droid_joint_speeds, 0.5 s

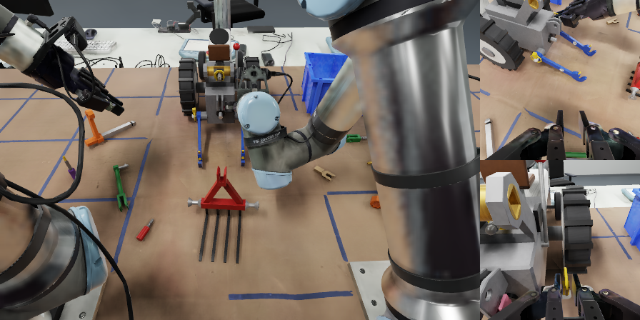R joints 117 -54 126 -219 -113 16, 559 -64 111, 87 0 -50, -1 -100 -1, 18. L joints -65 -73 -133 -68 54 93, 410 241 211, 22 -57 -80, -92 -39 3, 22. Camera -127 -1 562, 71 -5 -70, -5 -100 1

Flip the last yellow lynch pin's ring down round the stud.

[-0.34, -0.15, 0.21, -0.05, 0.64, -0.42, 0.80, 0.00, 0.00, 0.00, 0.00, 0.00, 0.00, 0.75]
